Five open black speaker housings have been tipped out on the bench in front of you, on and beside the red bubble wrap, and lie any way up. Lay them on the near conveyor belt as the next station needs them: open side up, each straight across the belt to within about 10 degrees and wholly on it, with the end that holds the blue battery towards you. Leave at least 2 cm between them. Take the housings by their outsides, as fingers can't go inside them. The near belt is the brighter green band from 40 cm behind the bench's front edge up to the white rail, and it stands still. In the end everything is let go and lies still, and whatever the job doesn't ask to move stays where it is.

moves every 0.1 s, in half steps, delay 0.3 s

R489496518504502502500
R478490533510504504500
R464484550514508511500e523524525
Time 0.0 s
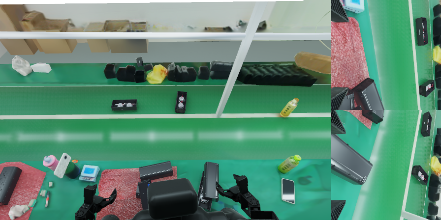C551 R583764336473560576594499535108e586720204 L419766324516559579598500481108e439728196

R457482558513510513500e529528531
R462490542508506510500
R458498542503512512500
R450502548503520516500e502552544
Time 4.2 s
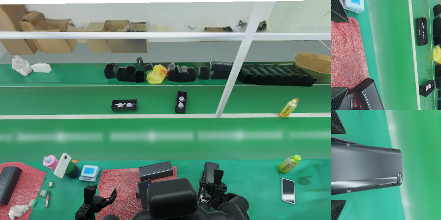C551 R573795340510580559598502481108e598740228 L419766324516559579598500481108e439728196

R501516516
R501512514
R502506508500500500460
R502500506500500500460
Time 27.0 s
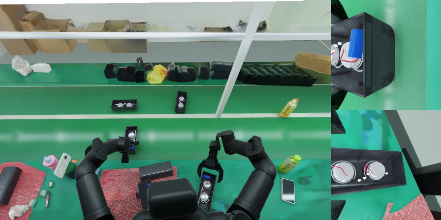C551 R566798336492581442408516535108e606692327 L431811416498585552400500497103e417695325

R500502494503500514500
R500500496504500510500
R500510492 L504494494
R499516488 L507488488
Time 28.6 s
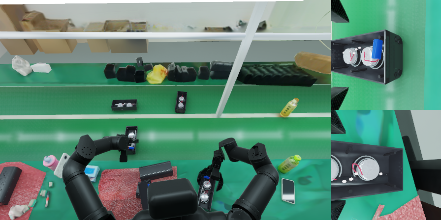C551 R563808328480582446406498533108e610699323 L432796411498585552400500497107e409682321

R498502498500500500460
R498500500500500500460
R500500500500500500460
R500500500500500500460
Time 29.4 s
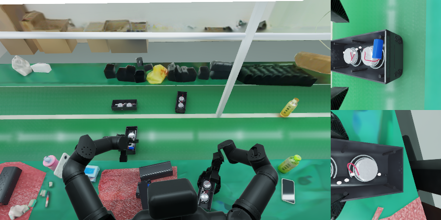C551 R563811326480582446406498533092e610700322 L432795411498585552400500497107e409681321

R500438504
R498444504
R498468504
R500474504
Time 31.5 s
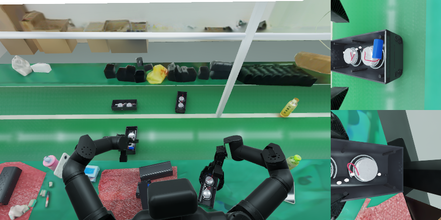C551 R563790326480582446406499533092e618688316 L432795411498585552400500497107e409681321

hold
R502496508500506496490 L505486486498500500493
R501494516502512492490 L509472472496500498493
R501492524505516488490 L516456461496502496494
R501490528507518488490 L516450455496502494500
R501490524504516490490 L514458463496500494500
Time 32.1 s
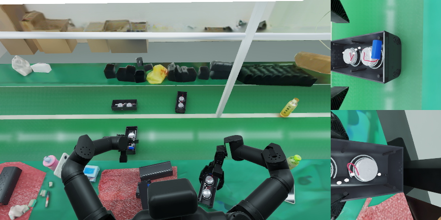C551 R563789327480582447407500536092e619688315 L433794409499586551400500497105e407680320

R501490524504516490490 L514458463496500496500
R501490528507520488490 L516454455496502496500
R501488530507522488490 L518448451496502494500
R501492518504512492490 L509468470
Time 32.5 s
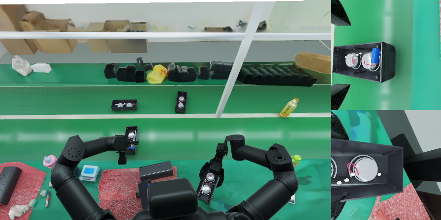C551 R563788332481585452412506547092e621685313 L436786400502587549400504497100e402673315

R501492518504512492490 L511468470498500496500
R503492526504518490490 L514462455496500496500
R503490532506522490490 L518452447496502494500
R501494520504512494490 L511470470
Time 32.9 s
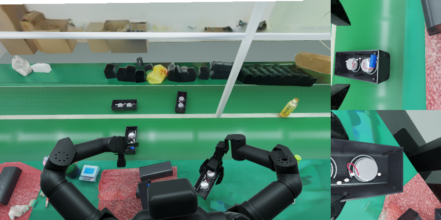C551 R563786337481589457419511558092e622683311 L438778392505589546400507498100e396668308

R499492518504512494490 L511472468498500496500
R501492526506520490490 L514466451494500494500
R501490532506524490490 L519458443494502494500
R499492520504512494490 L511474470
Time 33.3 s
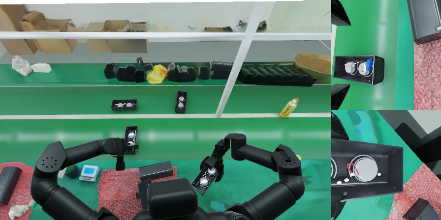C551 R564785341482591462427514567092e623681309 L441771384509589544401510498100e392664302

R499492522506512494490 L514478465498502496500
R501492528506520492490 L516476447494500494500
R500490534506524492490 L521470437494500492500
R501494522504512494490 L512480464
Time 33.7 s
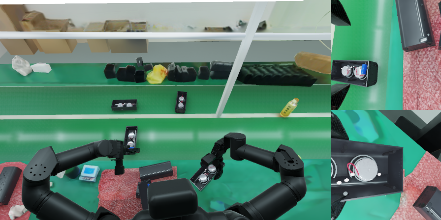C551 R564784346483593467437515576092e624680308 L444765374512591541401514499100e388663295

R501494522506512494490 L514486461496502496500
R501494528506520492490 L517486445494502494500
R498492534508524492490 L523484433494502492500
R499494522506512496490 L514490461
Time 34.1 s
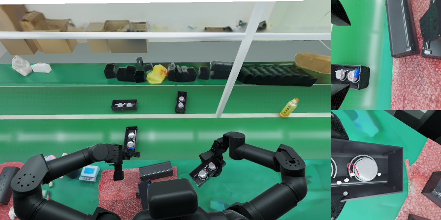C551 R565783350484595473448515584092e624679308 L447761364516591537402518498100e384664287

R499494522506512496490 L514498461496500496500
R501494528506520494490 L517504443494500494500
R500492534508522492490 L523506429492502492500
R499494522506512496490 L514502459496502496500
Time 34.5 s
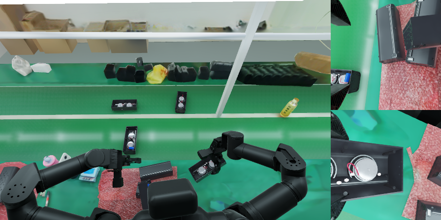C551 R565782355484596478461514591092e624678308 L451759354520592534402522498100e380667280

R499496522506514496490 L514508461496500496500
R503498530506522496490 L516516447494500494500
R500496534508522494490 L523522431492502492500
R501496522504512496490 L514512459
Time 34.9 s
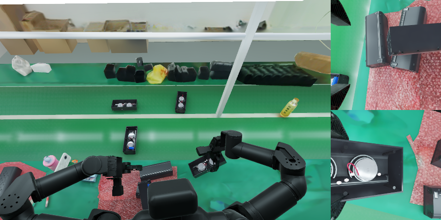C551 R565781360485598484473511596092e623677309 L454760343524592530403526498100e377672274

R499496522504514496490 L514516461496500496500e493540470
R503500530506522496490 L514526451496500494500
R504498536508524496490 L523534433492502492500
R503498522506514496490 L514522459496500496500
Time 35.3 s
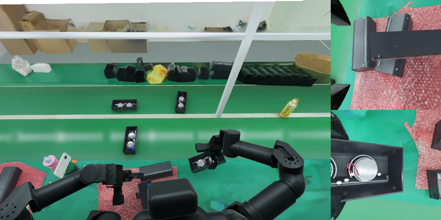C551 R565781365486598490487509599092e622677311 L457763332528592527405530498100e375680268

R501498524506514496490 L512524459496500496500
R501500530506520498490 L514532449494500494500
R502500536508522498490 L519540435492502494500
R503500524506514498490 L512526461494500496500
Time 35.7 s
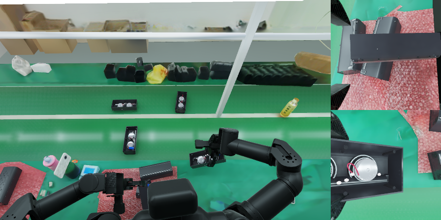C551 R566781369487599495501505600092e620676313 L460768323532592524406533497100e374690260

R503500526506516498490 L514526461494500496500
R504502536510526496490 L514536451494500494500
R504500536508522496490 L516534449492502494500e512538457
R500502536508524500490 L514530457494500496500
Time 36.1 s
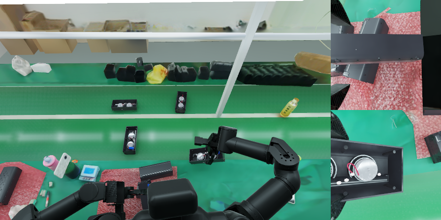C551 R566781374487599501514501599092e618677315 L463774314535591521407536497100e375697252

R504506548512534501490 L512530461496500496500
R506508552514538501490 L509520470
R504508550512536503490 L503506488
R506510548512536503490 L500502498
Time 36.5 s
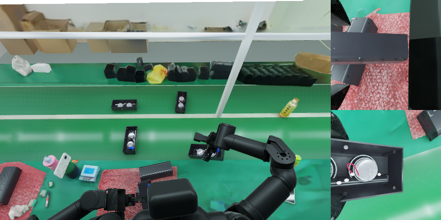C551 R566782381489599509533495594092e616679318 L466780305538591518408539496100e377703245

R506510552514536503490 L498502500
R504512550512536505490
R504514550512536507490
R506516550514536509490
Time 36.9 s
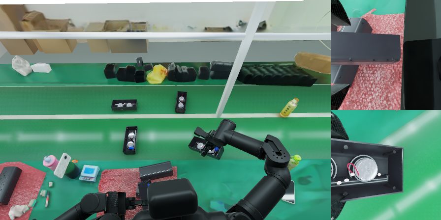C551 R567783391491597521557487581092e614683320 L467782302539590517409541496100e378705243

R508518550514534509490
R508520548514534509490
R506520548514534511490
R506520546513534513490
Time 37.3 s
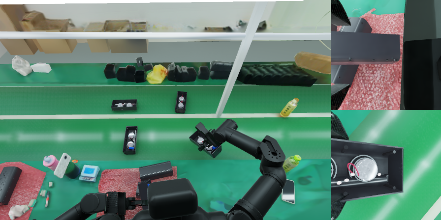C551 R568786401493594532577485562092e612688322 L467782302539590516409540496100e378705243

R508522546513534513490
R508524546513534513490
R506524546513534513490 Le504510494
R506530546513532515490 Le504512492
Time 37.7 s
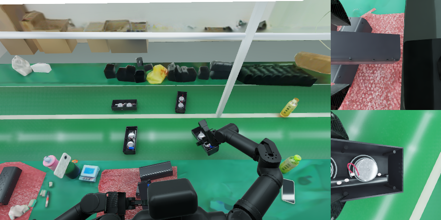C551 R569790410494590543591487540092e611694322 L467782302539590516409540496100e378705242

R506536546515532517490
R508546534511526513490e482550499
R505550522508518508490
R501544518506514506490
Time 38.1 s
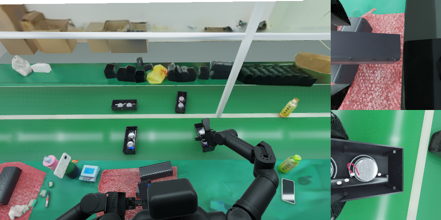C551 R570795420496585553599495516092e609700323 L467782302539590517409540496100e379706242

R502524510504506504490
R500518504
R502518506
R502520504
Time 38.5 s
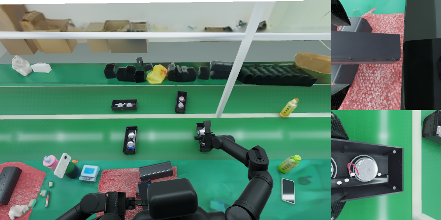C551 R571803424498582558600501503092e606708323 L467782302539590517409540496100e379706242

R500518502
R502514502 Le504510492
R502512502 Le504512492
R502506502
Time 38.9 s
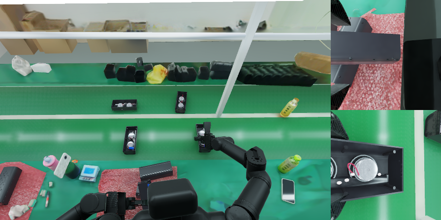C551 R571807425497581558600501503092e604710323 L467782302539590517409540496100e379707242

R502506502
R502506504
R500510504
R500508504
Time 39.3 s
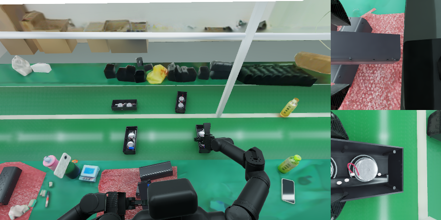C551 R571809425497581558600501503092e604711323 L467782302539590517409540496100e379708241

R500504502
hold
R502498504
R502498504
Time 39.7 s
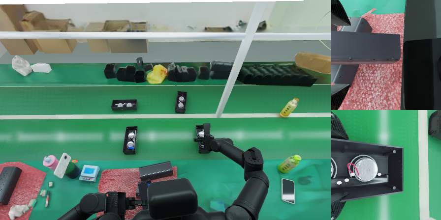C551 R571811425497581558600501503092e603712323 L467782302539590517409540496100e379708241

R502498504
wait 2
R500504502
R500508500
R500510498
R502512498
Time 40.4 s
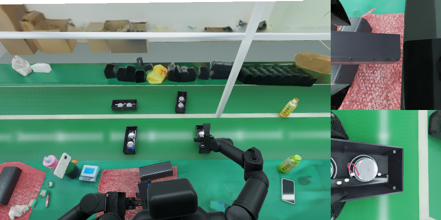C551 R571811425498581558600501503092e603712323 L467782302539590517409540496100e379708241

R502514498
R500500500
R500500500500500500490
hold
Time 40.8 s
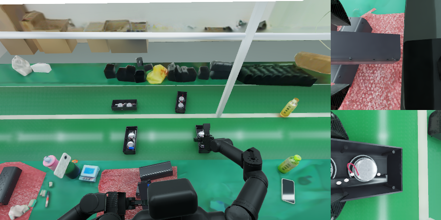C551 R571811426497581559600501503092e602713323 L467782302539590517409540496100e379708241

hold
hold
hold
R500502498500500500516 L508508496
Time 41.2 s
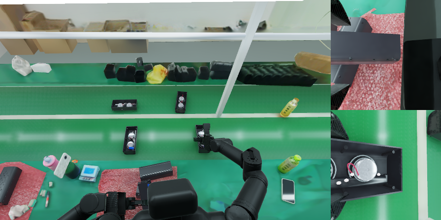C551 R571811426497580559600501503092e602713324 L467782302539590517409540496100e379708241

R500502498500500500516 L516516495
R500502498500500500515 L520520493
R502502498498500500508 L520522495
L518524499
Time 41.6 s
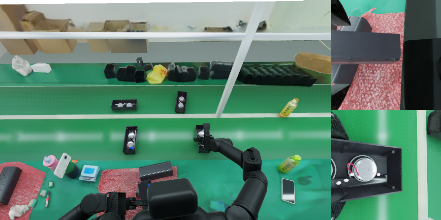C551 R571811426497580559600501503096e602713324 L467783302539591517409540495100e379708241

L514526503e512534501
L514526507e516540495
L514526507
R500494490 L514526507
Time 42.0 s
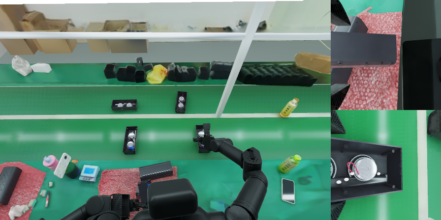C551 R571811426497581559600501503108e602713324 L471788301539591516409540496100e380711244

R503488482498500498500 L512526507
R505460480 L510522506
R501436482 L508518504
R500450494 L506510502
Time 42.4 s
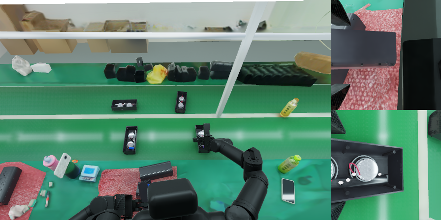C551 R571811425498581559600501503108e603712323 L474794302539591516409540496100e383719244

R500454494
R501446484
R502456494 L498500502500500500460
R500482500 L498500502500500500460
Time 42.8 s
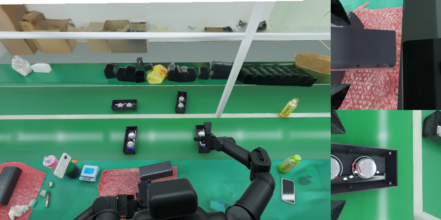C551 R571802422498581558600500503108e608708321 L475796303539590516409541496100e385723244

L500500502500500500460
L498500502500500500460
L498500500500500500460
L498500500500500500460
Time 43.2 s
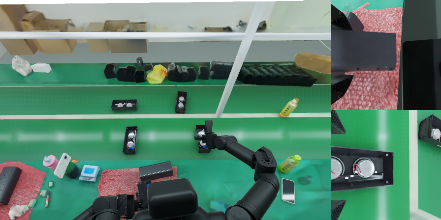C551 R571796421498581559600501503108e611705319 L475796303540590516409541496070e385723244

L500500502500500500460
L500484502
L500466502
L502444502502500498460
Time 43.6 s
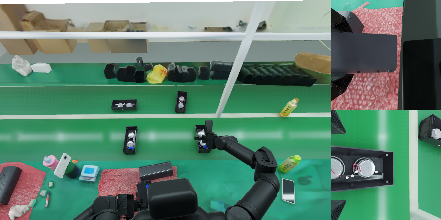C551 R572796420498581558600501503108e611705319 L475796303540590516409541496066e385722244

L504438498502500498460
L504444498502502500460
L504468498500502500460e498496500
L504474502e500498498
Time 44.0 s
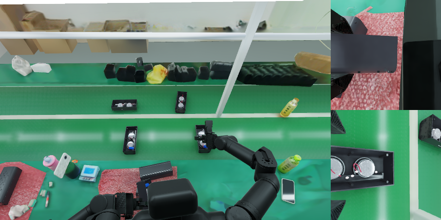C551 R572796420498581558600501503108e611705319 L474789303539591516409541495063e383719245

L504470502
L504468502
L504476500
L504480498
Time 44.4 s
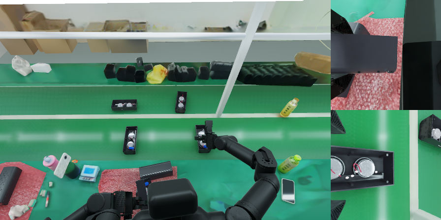C551 R572796420498581558600501503108e611705319 L474783303539591516408540495063e382717246

L504482500
L502484500e504506490
L504486498e507510488
L506486500
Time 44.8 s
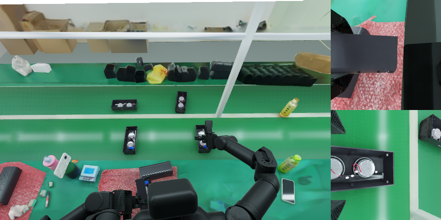C551 R572796420498581558600501503108e611705319 L474779303539591516408540495063e381715247

L504486498
L504488500
L504492498
L504496498e504504492
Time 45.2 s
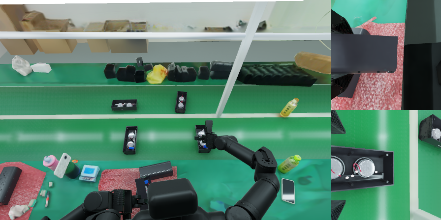C551 R572796420498581558600501503108e611705319 L474777303539591516408540495063e381716246

L504496498e504504492
L504496498
L504496498
L504498498
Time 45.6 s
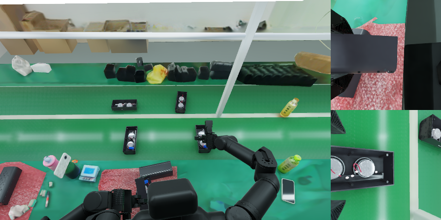C551 R572796420498581558600501503108e611705319 L474776303539591516408540495063e381716246

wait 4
R486486491498494498500 L509494518506498496490
R473472481494488496500 L518488537514496495490
R459456476492482496500 L526484553518494493490
R455448474492480496500 L531480558521494489490
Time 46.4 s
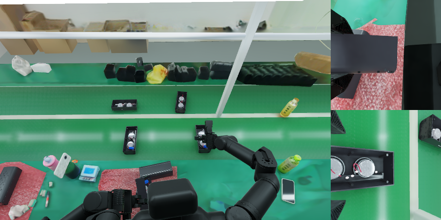C551 R571796420498581558600500503108e612704319 L475775304540590517409541496063e382717246

R463452480494482498500 L528482551516494491490
R463452482494482498500 L526484551516494493490e530548503
R459450476492480498500 L529482559520494491490e536554504
R453444474492478498500 L531480563521494489490
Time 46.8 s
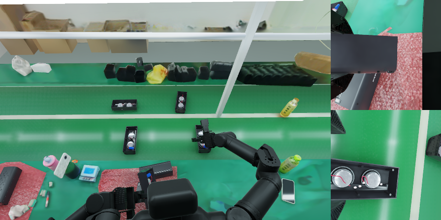C551 R564789414494585552599497516108e612700320 L480772314544585529411546498063e386724246

R467462486496486498500 L520486539512496495490
R465462484496484500500 L520486541514496495490
R459456472494480498500 L525482555518494491490
R451444474494478498500 L531480562521494489490
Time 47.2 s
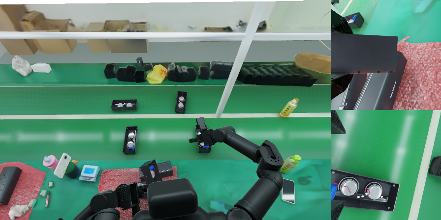C551 R557780408489588545596497529108e612695321 L486769324547578542414552501063e392733247

R465460486496484500500 L520486539512496493490
R465462486496484502500 L522486539512496493490
R461456474494480500500 L527482555518494491490e542536506
R451444472496478500500 L533478562521494489490
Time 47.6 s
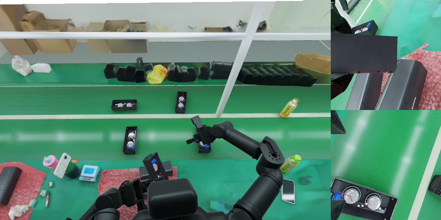C551 R549772403485591539591497541108e611691323 L491765335550569552417556505063e397739249

R465462484498484500500 L520486539512496493490
R467464482496484502500 L520488539512496493490
R461456474494480502500 L526482553518494491490
R451444474496476502500 L531478562521494487490
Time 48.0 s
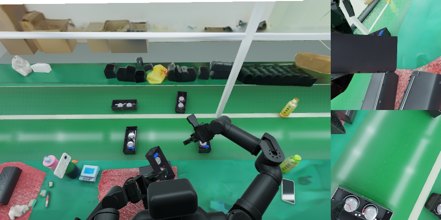C551 R542765397481592533585499553108e609686325 L496762344552560562420560509063e404746250

R467462486498484500500 L522486539512498491490
R469462485498486502500 L518490535510498494490
R461456474496480504500 L522484545514496493490
R451446472498476504500e480458509 L526480551517494489490
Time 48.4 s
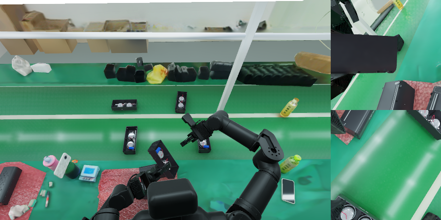C551 R535757392476594526577502564108e606682327 L501759354553548570424564514063e411750252

R467462484500484502500e486462505 L517488533510496492490
R473462483500484500500 L513492525506498494490
R465458474496480502500 L513488529510498494490
R451446472498476504500 L515486533512496495490
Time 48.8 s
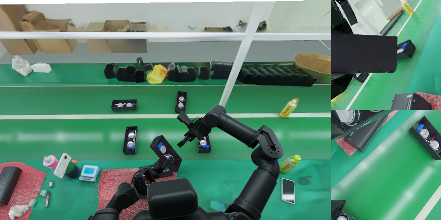C551 R527749386471594520567506574108e603677329 L505756362554539575427566518063e416753254

R467462484500486502500 L511492521506498496490
R469464483500486504500e486462499 L506496508
R461458472498480506500e484454497 L500496504
R457446472500476504500 L500496502
